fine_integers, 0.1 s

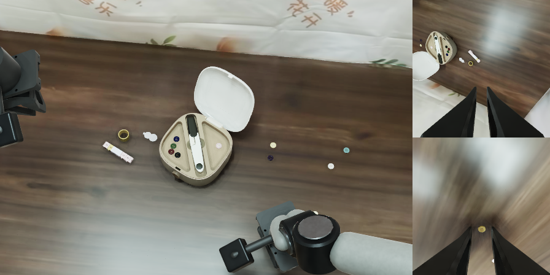R 333 -70 14, 0 0 -100, 87 49 0, 28. L 449 334 232, 1 -29 -96, -28 92 -28, 14. Camera 21 21 1118, 42 5 -91, 12 -99 0
33327,-7015,1424,-15909,-27090,-23,2778,44893,33422,23189,4317,-30446,4557,1439

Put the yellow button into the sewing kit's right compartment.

33235,-6928,1201,-15867,-27111,-40,2838,44903,33435,23201,4317,-30450,4551,1502
